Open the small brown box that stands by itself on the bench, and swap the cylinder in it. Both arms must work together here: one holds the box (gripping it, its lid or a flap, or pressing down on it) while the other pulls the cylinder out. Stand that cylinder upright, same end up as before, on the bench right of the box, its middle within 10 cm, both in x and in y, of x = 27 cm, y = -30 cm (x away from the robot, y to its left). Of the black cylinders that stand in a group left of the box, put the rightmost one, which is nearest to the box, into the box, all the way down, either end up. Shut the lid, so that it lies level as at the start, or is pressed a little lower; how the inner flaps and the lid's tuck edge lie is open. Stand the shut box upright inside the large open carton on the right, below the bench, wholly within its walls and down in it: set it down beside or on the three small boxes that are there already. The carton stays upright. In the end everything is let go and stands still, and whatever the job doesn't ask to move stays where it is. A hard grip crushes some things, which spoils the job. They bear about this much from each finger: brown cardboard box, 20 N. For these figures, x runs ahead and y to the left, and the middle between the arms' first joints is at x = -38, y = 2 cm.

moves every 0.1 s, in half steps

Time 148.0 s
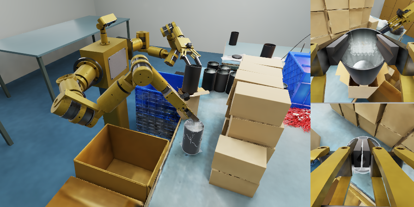C534 R548635419562576518527500404002e440605385 L556604493525536410407484467052e539625617

L504500506500500500539
L502500501503500499539
L497502497505500497539
L496500494508500496539
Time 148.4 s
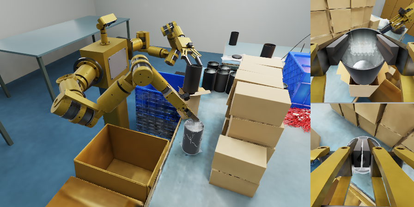C534 R548635419562576518527500404002e440605385 L557604494526538411407485466052e539624617

L496500494508500496539
L496498494505500497539
L496500492506500496539
L496502492508500496539e498468499
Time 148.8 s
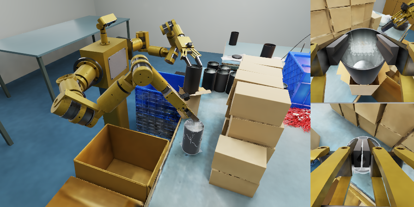C534 R548635419562576518527500404002e440605385 L556605493527542413407490466052e538619616

L496500494508500496539e499466502
L501500496508500496539
L497500495508500496539
L497500495506500496539
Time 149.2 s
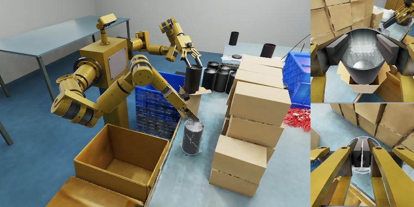C534 R548635419562576518527500404002e440605385 L557606492528546416407493465052e537614615

L496500492506500496539
L496502494505500497539
L496502494504500499539
L497502495504500499539e499480504
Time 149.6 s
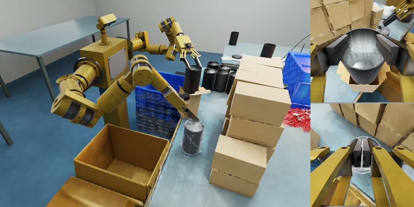C534 R548635419562576518527500404002e440605385 L555606490529549418406496465052e536611613

L497502495503500497539e502480507
L501500498503500497539
L501500498503500499539
L499500497500500500539
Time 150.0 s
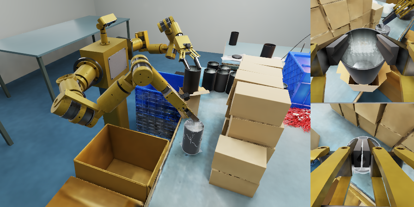C534 R548635419562576518527500404002e440605385 L555607490529550418406498465052e536608614

L499502497501500498539
L499504497503500499539
L497504497503500499539
L499502497503500499539e500486506
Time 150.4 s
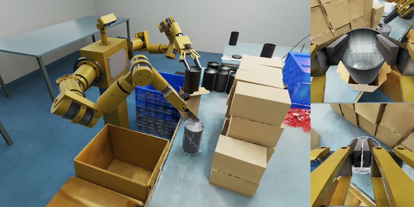C534 R548635419562576518527500404002e440605385 L555608489530551419406500465052e535607613

L499502497503500499539e502484507
L503502499503500499539
L501502498503500499538
L498502499500500500538
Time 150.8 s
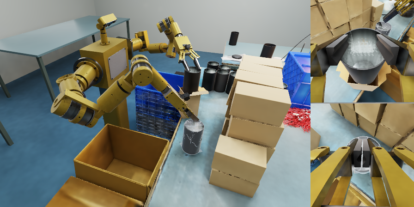C534 R548635419562576518527500404002e440605385 L554608488530552420406500465052e535605613

L498500499500500500538
L500500500500500500538
L500498500500500500538
L500500500500500500538
L500500500500500500538
L500500500500500500538
L500500500500500500538
L500502500500500500538
L497510495503512499538
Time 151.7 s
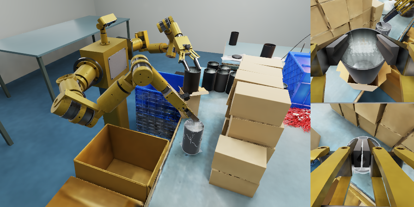C534 R548635419562576518527500404002e440605385 L554609488528552419405502468052e535605614

L495522490505526497538
L500526494504516501538
L504528499501502503538
L502528501500500500538
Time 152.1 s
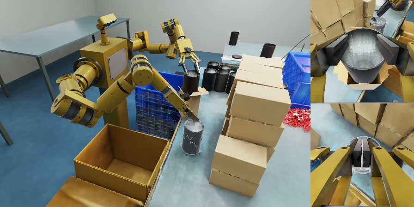C534 R548635419562576518527500404002e440605385 L553614487521554418403503477052e536608614

L499530502500500500538
L500532500500500500538
L500532500500500500538
L500532500500500500538
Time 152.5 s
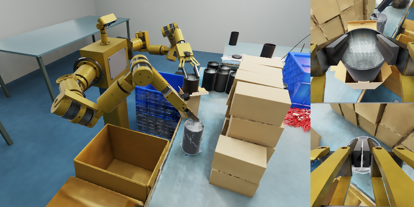C534 R548635419562576518527500404002e440605385 L553619487521553418403503477052e537613615

L500526500500500500538e507512511
L499526502499500502538e507510511
L505528504500498500538
L504530501502498501538
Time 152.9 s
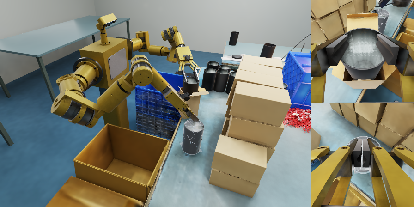C534 R548635419562576518527500404002e440605385 L553624487521553418403502477052e539616617

L500530500502500501538
L500528500500500500538
L500530500500500500538
L499532502500500500538
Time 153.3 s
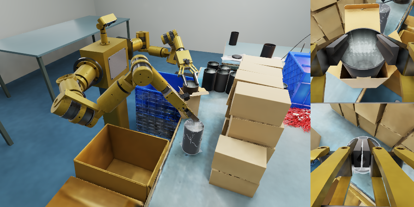C534 R548635419562576518527500404002e440605385 L553631487521553418403503477052e539621618

L499526502500500500538
L500524500500500500538
L500522500500500500538
L500520500499500502538
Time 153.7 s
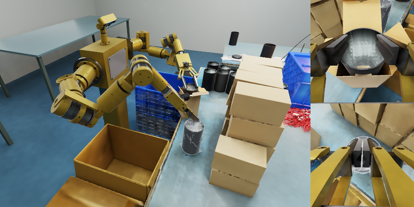C534 R548635419562576518527500404002e440605385 L553635487521553418403503477052e540624619

L500518500499500502538
L499518502502500501538
L499516502502500501538
L500512500500500500538
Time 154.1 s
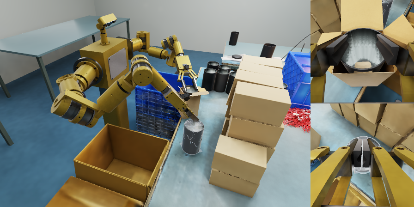C534 R548635419562576518527500404002e440605385 L553639487521554418403502477052e540627619

L500510500500500500538
L500510500500500500538
L500510500500500500538
L500508500500500500538
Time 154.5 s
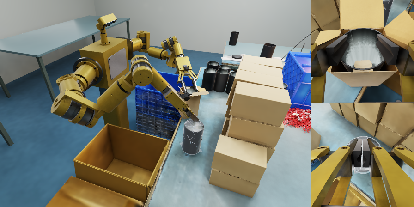C534 R548635419562576518527500404002e440605385 L553640487521554418403502477052e540628620

L500508500500500500538
L500506500500500500538
L500506500500500500538
L500506500500500500538
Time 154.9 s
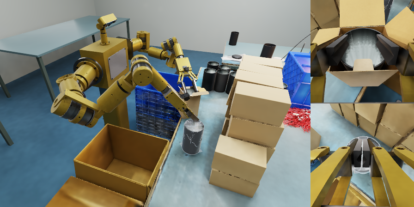C534 R548635419562576518527500404002e440605385 L553642487521554418403503477052e540629620

L500506500500500500538
L500504500500500500538
L499504502500500500538
L500504500500500500538
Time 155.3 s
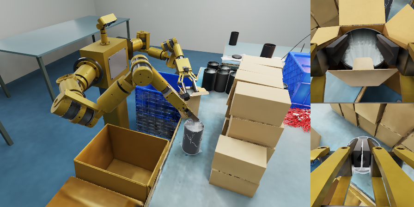C534 R548635419562576518527500404002e440605385 L553643487521554418403503477052e540630620

L500506500500500500538
L498506499500500500538
L500506500499500502538
L500504500500500500538
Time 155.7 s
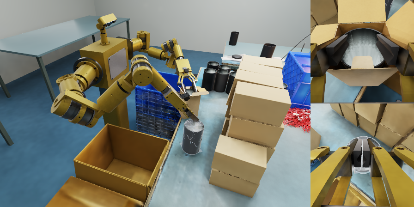C534 R548635419562576518527500404002e440605385 L553644487521554418403502477052e540631620

L500504500500500500538
L500504500500500500538
L500502500500500500538
L500500500500500500538
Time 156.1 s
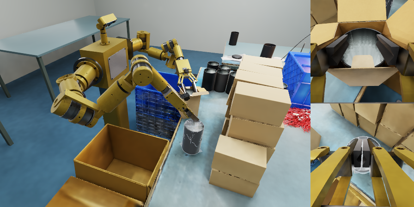C534 R548635419562576518527500404002e440605385 L553645487521554418403502477052e540631620

L499500502500500500538
L499500502500500500538
L500500500500500500477
L500500500500500500477
L498500499500500500480
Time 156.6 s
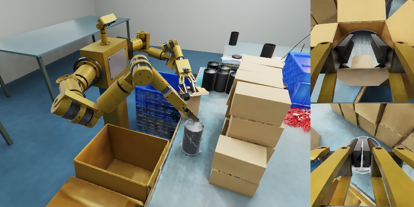C534 R548635419562576518527500404002e440605385 L553644487521554418403502477031e540631620

hold
hold
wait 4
L499488502
L500476506
